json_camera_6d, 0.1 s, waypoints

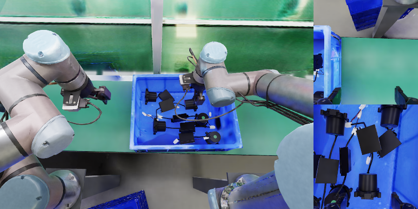R 176 -45 815, 0 38 93, -12 -92 37, 75. L -238 -10 649, 0 37 93, -100 1 0, 88. Camera 901, 0 -37 -93
{"right": {"position": [0.176, -0.045, 0.815], "rotation": [-0.993, 0.108, -0.045, -0.117, -0.921, 0.372], "gripper": 0.075}, "left": {"position": [-0.238, -0.010, 0.649], "rotation": [0.011, 0.931, -0.366, -1.000, 0.011, -0.004], "gripper": 0.088}}

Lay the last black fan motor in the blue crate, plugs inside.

{"right": {"position": [0.214, -0.067, 0.722], "rotation": [-0.993, 0.105, -0.045, -0.114, -0.923, 0.369], "gripper": 0.087}, "left": {"position": [-0.238, -0.010, 0.649], "rotation": [0.012, 0.930, -0.368, -1.000, 0.010, -0.009], "gripper": 0.088}}
